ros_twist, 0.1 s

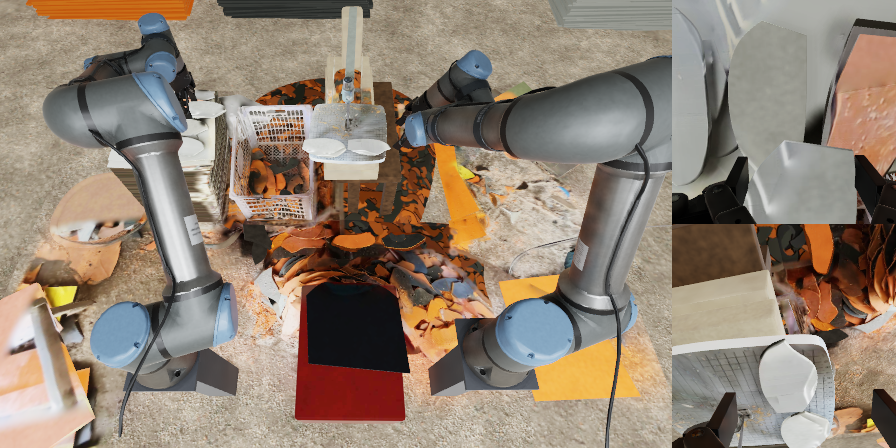R 604 -195 79, 8 49 -87, -99 17 0, 87. L 806 476 3, 0 1 -100, 100 -4 0, 72. Camera -171 -28 936, 49 1 -87, 0 -100 -2

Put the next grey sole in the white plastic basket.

right_twist: {linear: {x: 0.000, y: 0.000, z: 0.000}, angular: {x: 0.00, y: 0.00, z: 0.00}}
right_gripper: {position: 0.087}
left_twist: {linear: {x: 0.063, y: -0.263, z: -0.004}, angular: {x: 0.00, y: 0.00, z: 0.00}}
left_gripper: {position: 0.032}
